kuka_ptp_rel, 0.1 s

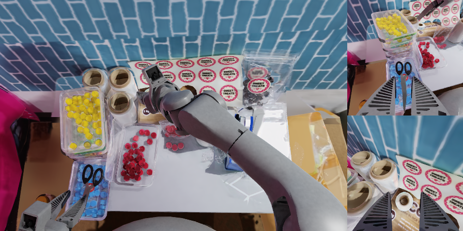R joints 25 -20 -84 -65 93 -43 -20, 731 36 116, 55 32 -77, 50 -86 0, 74. L joints 88 57 -29 -150 -100 58 47, 389 238 127, 62 -15 -77, -24 -97 0, 41. Base. Camera 314 -74 954, 36 4 -93, 0 -100 -4

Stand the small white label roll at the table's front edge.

R: PTP_REL {A1 -0.24, A2 0.48, A3 -0.22, A4 0.66, A5 -0.41, A6 0.32, A7 0.35}
R: GRIP(71.0)
L: GRIP(42.1)
